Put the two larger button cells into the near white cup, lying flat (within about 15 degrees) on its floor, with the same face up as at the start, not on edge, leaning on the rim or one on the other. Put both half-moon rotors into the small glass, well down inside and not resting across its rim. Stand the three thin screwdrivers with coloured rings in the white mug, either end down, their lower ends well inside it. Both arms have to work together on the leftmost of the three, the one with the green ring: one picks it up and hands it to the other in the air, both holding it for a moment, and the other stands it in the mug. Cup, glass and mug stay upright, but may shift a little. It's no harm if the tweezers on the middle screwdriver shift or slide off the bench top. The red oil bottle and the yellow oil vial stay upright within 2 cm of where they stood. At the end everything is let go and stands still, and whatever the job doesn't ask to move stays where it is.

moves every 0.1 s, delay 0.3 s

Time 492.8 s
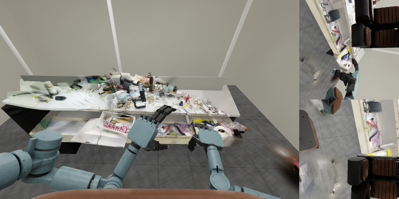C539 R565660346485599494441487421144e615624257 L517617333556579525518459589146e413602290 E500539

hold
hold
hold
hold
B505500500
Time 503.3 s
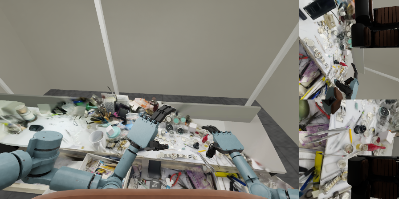C539 R587663342489599500461495408145e643604256 L516616334557579524520459589146e411602292 E500539

hold
R506500499499503500500e501500498
R523502497496511501500e503500494
R541504492493518502500e506499490
R550508486492521501500e508498487
R546510483491520500500e506498488
R530508485493513500500e504499492
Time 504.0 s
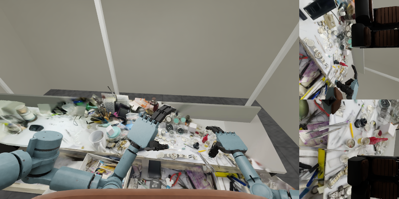C539 R599664340487599495444489418144e645604254 L516616334557579524520459589146e412602292 E500539

R511503493498505501500e502499496
R502500499
hold
hold
hold
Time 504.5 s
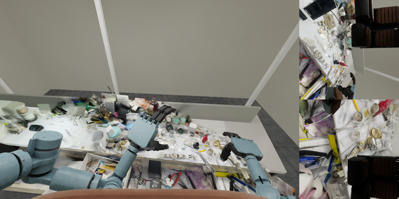C539 R609667335485598490432483429144e646603250 L516616334557579524520459589146e411602292 E500539

R500500500500500500460
R500500500500500500460
R500500500500500500495
hold
hold
hold
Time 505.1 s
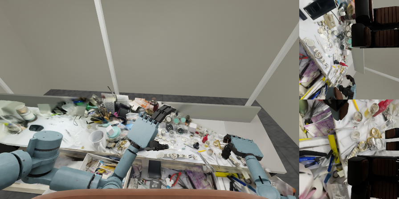C539 R609667335485598490432483429101e646603250 L516616334557579524520459589146e411602292 E500539

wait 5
R498501500499499499500e499501500
R493503499498499498500e495505501
R486505497498499496500e490511501
R479507494497498495500e484516500
R475508492495497494500e480519499
R472509490494498493500e476522498
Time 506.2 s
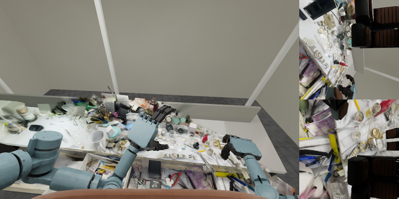C539 R606668335489599488432484428101e644606250 L516616334557579524520459589146e411602292 E500539

R471509487493498493500e472523496
R470509484492498493500e471522494
R472508483491498493500e469521493
R473508482491498494500e469519491
R476507481491499495500e470517491
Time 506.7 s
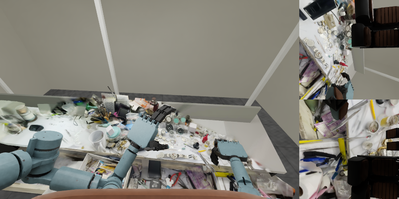C539 R592672328507596474434485427101e630617249 L516616334557579524520459589146e412602292 E500539

R480506481491499495500e473514491
R483504483492499496500e477510492
R487503487494499498500e483507493
R492502493497500499500e490504496
R497501497e496502498
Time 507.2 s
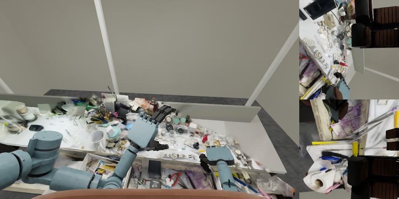C539 R582675320517590460434480428101e618624246 L516616334557579524520459589146e412602292 E500539

hold
hold
hold
hold
R500501501
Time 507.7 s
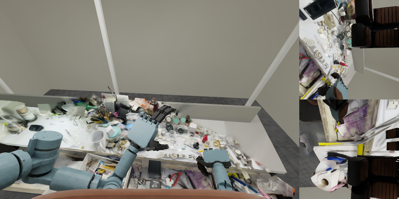C539 R580676318518589457434479428101e614626245 L516616334557579524520459589146e412602292 E500539

R499502501
R499503501
R500503501
R500502501
R499502501
R499502501
R500502501
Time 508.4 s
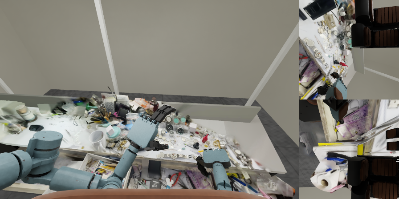C539 R580677318518588457433479429101e613626245 L516616334557579524520459589146e412602292 E500539

R499502501
R499502501
R499503501
R500503501
R500502501
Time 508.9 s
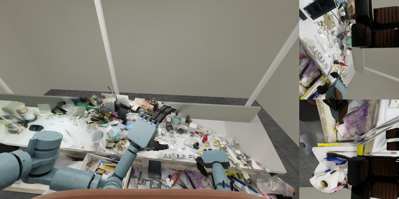C539 R580678318518588457433479429101e613626245 L516616334557579524520459589146e412602292 E500539

hold
hold
hold
hold
hold
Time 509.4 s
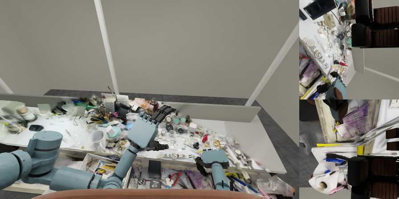C539 R580679319518588457433479429101e613626245 L516616334557579524520459589146e412602292 E500539

R499501501
R498502501
R499502500
R500502500
R500503500
R500503500
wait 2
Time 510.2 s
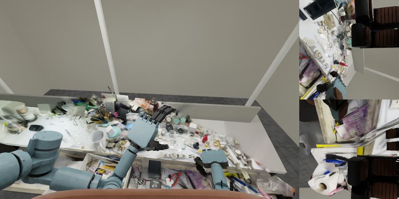C539 R580680319518589457433479429101e612626245 L516616334557579524520459589146e412602292 E500539

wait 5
R504500499
R508500498
R509500498
R506500496
R503500494
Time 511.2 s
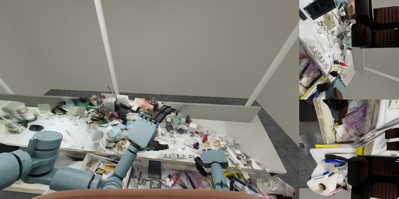C539 R581680319518589458434479428101e613626245 L516616334557579524520459589146e412602292 E500539

R502501493
R501501495
R502501496
R502500496
R502500495
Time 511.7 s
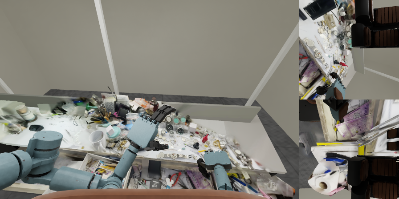C539 R582680317517589458434479428102e615625243 L516616334557579524520459589146e412602292 E500539

R502501496
R502501496
R501500496
R501500497
R501500498
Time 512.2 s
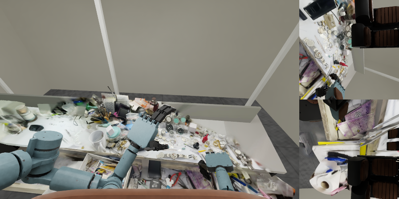C539 R583680315517589458433479428103e616625241 L516616334557579524520459589146e412602292 E500539

R501501498
R502501498
R501500497
R501500497
R501501498
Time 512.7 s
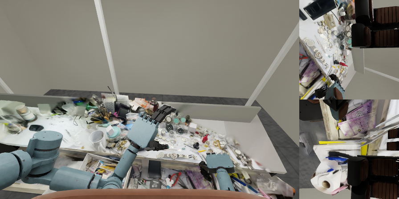C539 R583680313517589458433479428103e617625240 L516616334557579524520459589146e412602292 E500539

R501501498
R501500497
R502500497
R501500498
R501500498
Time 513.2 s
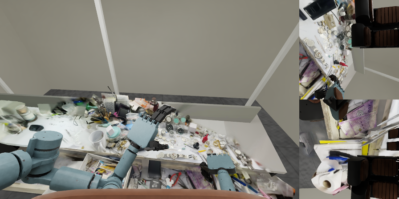C539 R584680312517589458433479428103e618625239 L516616334557579524520459589146e412602292 E500539

hold
hold
hold
hold
hold
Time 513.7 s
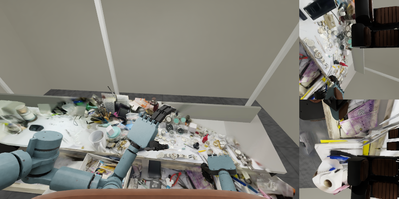C539 R584680312517589458433479428103e618625239 L516616334557579524520459589146e412602292 E500539

R501497500
R501492500
R500486500
R500482501
R500489501
R499497500
hold
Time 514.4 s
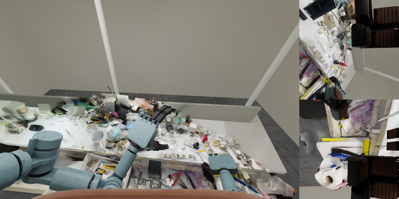C539 R585675311518588457434479428102e619625239 L516616334557579524520459589146e412602292 E500539

hold
hold
hold
R497501504502496504500
R495502508503492507500
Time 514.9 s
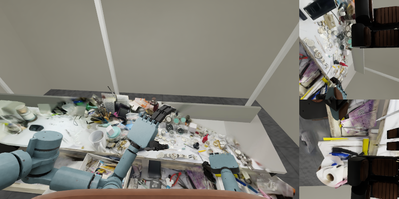C539 R585675311518588457433479428102e620624239 L516616334557579524520459589146e412602292 E500539

R497502507502493505500
R497502507502494505500
R497502507503494505500
R498502506503495505500
R499502505502496504500
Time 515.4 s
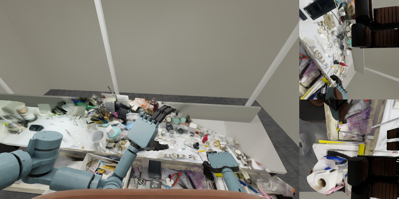C539 R582676315513592463445476420102e626622238 L516616334557579524520459589146e411602292 E500539

R499502504501496503500
R498501505501496503500
R499501505502496503500
R499501504502496503500
R499502503501497502500
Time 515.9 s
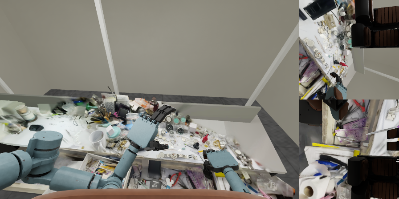C539 R580676317508594467453474416102e631619237 L516616334557579524520459589146e411602292 E500539

R500501503501498502500
R500502502
R500503502
R499502502
R499502502
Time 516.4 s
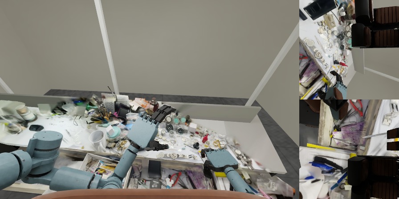C539 R580677319506595469458475413102e634617237 L516616334557579524520459589146e411602292 E500539

R499502501
R499502501
R499502501
R499502501500499500500
R499502501
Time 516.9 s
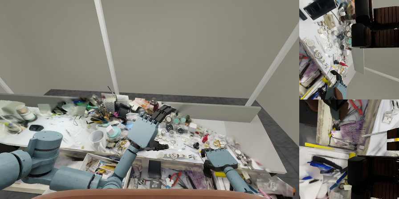C539 R580678319506595470458475413102e633618238 L516616334557579524520459589146e411602292 E500539

R499502502
R499501502
R499501501
R499502501
R499502501500500501500
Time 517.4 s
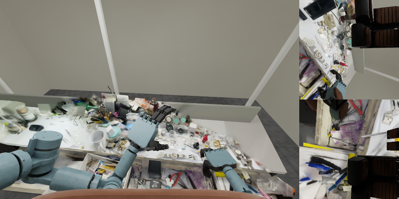C539 R579679320506595470458475413102e633618238 L516616334557579524520459589146e411602292 E500539

hold
hold
hold
hold
hold
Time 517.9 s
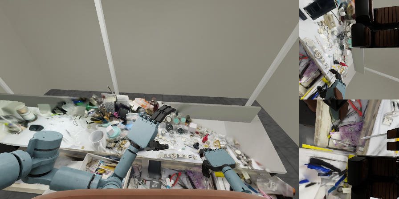C539 R579680320505595470459474413102e633618239 L516616334557579524520459589146e411602292 E500539

R501500501
R502501501
R502501501
R502500502
R501500502
R500501501
R500502500
R500502499
R499502500
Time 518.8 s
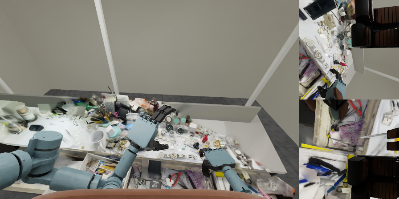C539 R579681321505595470459474413102e633618239 L516616334557579524520459589146e411602292 E500539

R499502500
hold
hold
hold
hold
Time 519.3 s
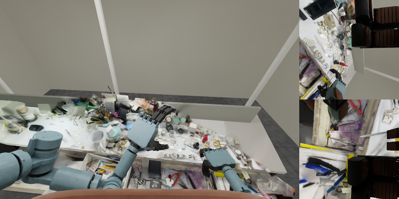C539 R580681321505595470459475413102e633618239 L516616334557579524520459589146e411602292 E500539

hold
R501500497
R501500494
R501500494
R501500494
R501500497
R501501497
R501500496
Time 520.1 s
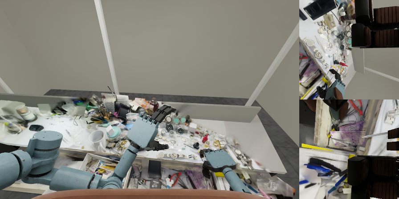C539 R579681319505595470459475413103e633618238 L516616334557579524520459589146e411602292 E500539

R502500496
R502500496
R501500496
R501500497
R501500498
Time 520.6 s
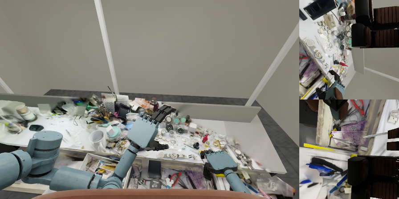C539 R580681317505595470459475413103e634617237 L516616334557579524520459589146e411602292 E500539

R501500498
R500500498
R500500498
R501500497
R501500497
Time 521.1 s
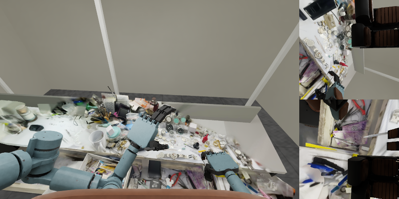C539 R580681316505595470459475413103e635617236 L516616334557579524520459589146e411602292 E500539

R501501498
R501501498
R501500497
R500500497
R500500498
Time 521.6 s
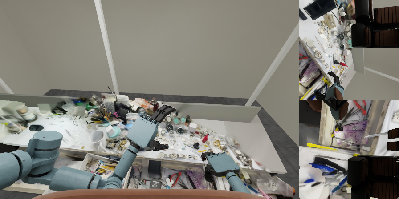C539 R581681315505595470459475412103e635617235 L516616334557579524520459589146e411602292 E500539

R501500499
hold
hold
hold
hold
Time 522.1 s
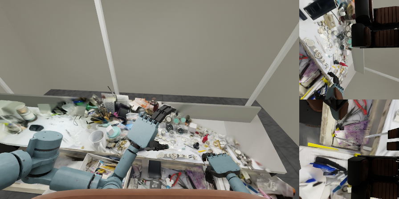C539 R581681314505595470459475413103e635617234 L516616334557579524520459589146e411602292 E500539

R500500498
R500500497
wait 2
R501498500
R502495500
R501487500
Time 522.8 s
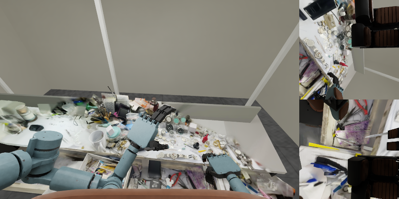C539 R581681313505595470459475413103e636616234 L516616334557579524520459589146e411602292 E500539

R500479500
R499474500500500500460
R499471500500500500460
R499478500500500501460
R499486500500500501462
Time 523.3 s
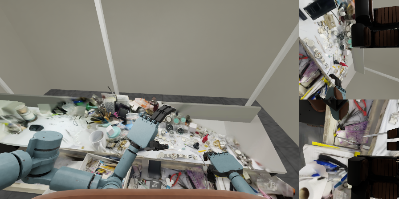C539 R581672313506595470459475412060e637615233 L516616334557579524520459589146e411602292 E500539

R500493500500500500493
R500498500
hold
hold
hold
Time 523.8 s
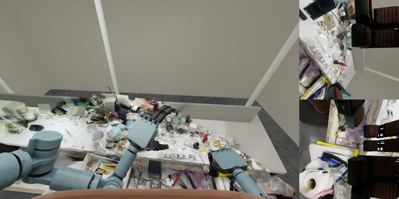C539 R581667313506595469459474412017e637615233 L516616334557579524520459589146e411602292 E500539

R501501501501502499500e498501501
R503503503503505497500e494505504
R505505505506507495500e489508507
R505503507509509494500e484510509
R503499508512510493500e481511511
R500493507514509494500e479511512
R497488506515507495500e481509511
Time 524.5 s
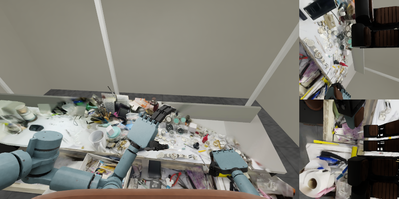C539 R584668315510597477448485416017e634617236 L516616334557579524520459589146e411602292 E500539

R496487504513505497500e484507509
R496491502508503499500e490504505
R498497501503501499500e496502502
hold
hold
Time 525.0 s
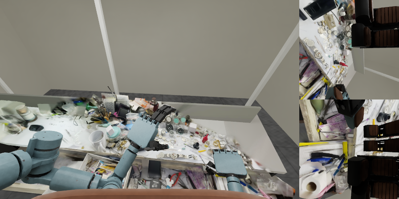C539 R584663317516599497437508423017e626621241 L516616334557579524520459589146e411602292 E500539

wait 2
R500502500e499501500
R500509499500502500500e495502501
R500517499500504499500e488505503
R500522499500505498500e483506504
R501525499502506497500e479507504
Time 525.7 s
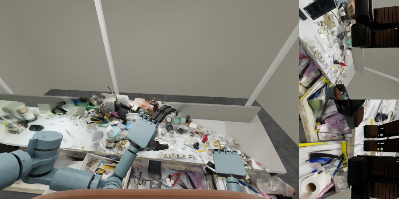C539 R583665317516599498436509423017e623622242 L516616334557579524520459589146e411602292 E500539

R501524500504507497500e476508505
R501521502505507496500e473507506
R502515504507506495500e472506505
R502508505509506495500e472505505
R501502506510505495500e472504505
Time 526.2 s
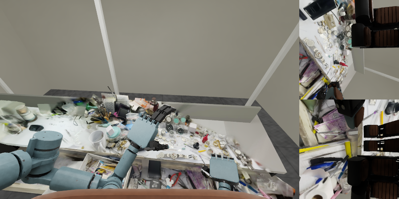C539 R584677317521598501428516432017e613626244 L516616334557579524520459589146e411602292 E500539

R500497508510504496500e474502504
R500493508510503496500e477501503
R500490507510503496500e480500503
R499490505508502497500e484500502
R499494503504501498500e492500501
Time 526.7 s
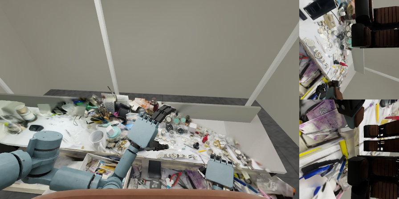C539 R585678321529594516425533443017e600628247 L516616334557579524520459589146e411602292 E500539

R499498501e498500500
hold
hold
hold
hold
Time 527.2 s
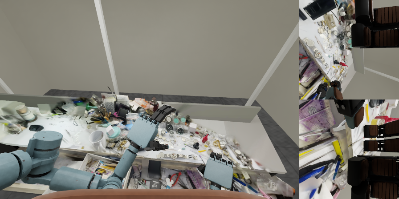C539 R585675322533592522425539447017e593628247 L516616334557579524520459589146e411602292 E500539

R500505500
R501509500
R500509500
R500509500
R500508500
R500507499
R500506499
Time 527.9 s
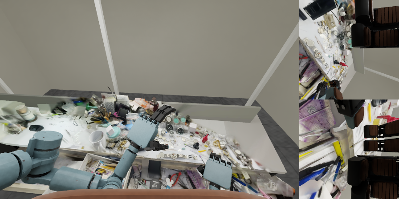C539 R585679323533592523425540448017e590628246 L516616334557579524520459589146e411602292 E500539

R500506500
R500505500
R499504500500499501500
R499504500
R500504499
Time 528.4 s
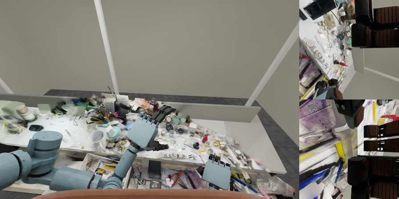C539 R586682323533592523425540448017e585628245 L516616334557579524520459589146e411602292 E500539

R500504499
R500503500
R500502500
R500502500
R500503500e485497494
